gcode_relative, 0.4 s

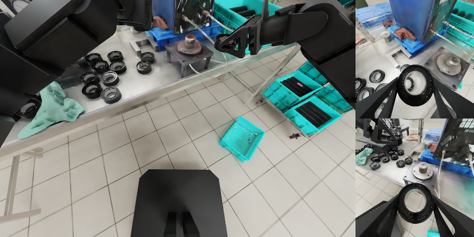R 589 -123 162, 50 70 -51, 81 -59 -1, 67. L 660 140 183, 76 -19 -63, -23 -97 1, 66. Base. Camera 219 27 343, 49 -1 -87, 1 -100 2

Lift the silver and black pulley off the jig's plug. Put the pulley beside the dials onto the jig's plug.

T1 G91 G1 X0.0 Y0.0 Z0.0 A0.0 B0.0 C0.0 S55.1
T2 G91 G1 X8.0 Y-48.9 Z0.0 A0.1 B0.0 C-4.1 S54.5
